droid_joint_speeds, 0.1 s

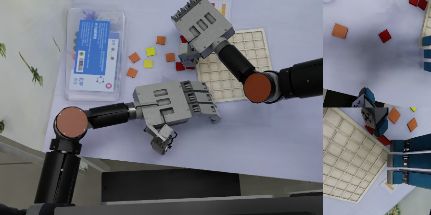R joints -33 94 140 59 -37 -55 -62, 520 -72 43, 3 -28 -96, -100 1 -3, 12, tips -100 -69 133, -90 -97 126, -59 -104 114, -34 -119 110. L joints -83 -112 -76 94 -48 -66 -103, 270 -2 34, -12 15 -98, 70 -69 -20, 141, tips -105 37 147, -155 201 129, -125 218 128, -93 232 128. Camera 85 36 907, 28 -1 -96, -4 -100 0

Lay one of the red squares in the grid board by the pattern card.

[0.21, -0.07, -0.35, 0.06, -0.08, 0.06, 0.41, 0.92, 0.000, 0.000, 0.000, 0.000, 0.000, 0.000, 0.000, 0.000, 0.000, 0.000, 0.000, 0.000, 0.00, 0.00, 0.00, 0.00, 0.00, 0.00, 0.00, 0.02, 0.000, 0.000, 0.000, 0.000, 0.000, 0.000, 0.000, 0.000, 0.000, 0.000, 0.000, 0.000]
